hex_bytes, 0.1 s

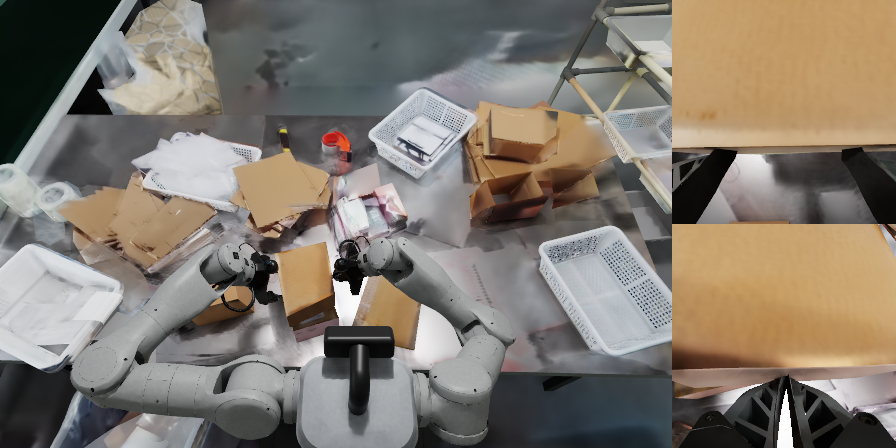R -23 1071 537, -59 79 16, -8 -25 96, 4. L -184 1067 512, 42 88 22, 24 13 -96, 82. Camera 1281, -1 83 56, 100 1 0

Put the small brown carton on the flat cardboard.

7FD7F780E8097F6805F367F580980B7F88047FF000
